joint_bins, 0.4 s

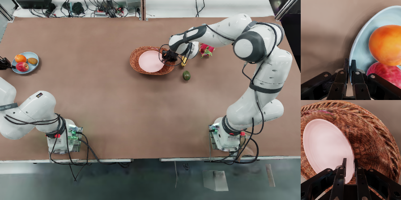R joints 8 29 25 -123 41 162 0, 499 -149 63, 1 47 -88, -14 -87 -47, 16. L joints 52 52 0 -78 -28 114 44, 478 993 23, 19 -43 -88, 36 -80 48, 4. Camera -233 -20 1101, 37 -2 -93, -2 -100 1

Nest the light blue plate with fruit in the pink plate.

125 119 128 124 128 122 129 48 127 116 129 120 128 124 125 0
